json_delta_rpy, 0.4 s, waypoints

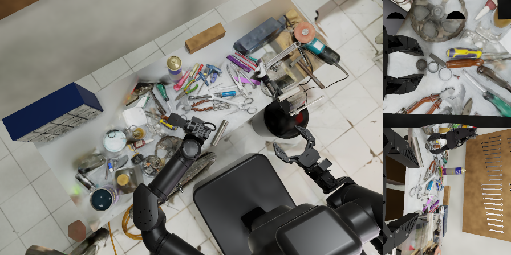R 268 -241 155, 95 13 -28, 15 -99 3, 108. L 470 76 30, 2 0 -100, 57 -82 1, 49. Camera 397 134 1110, 8 -5 -100, -49 -87 0

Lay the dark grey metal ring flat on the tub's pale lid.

{"left": {"position": {"x": -0.8, "y": 0.9, "z": -21.7}, "rotation": {"roll": 0.1, "pitch": 0.1, "yaw": -0.1}, "grip": 0.45}}
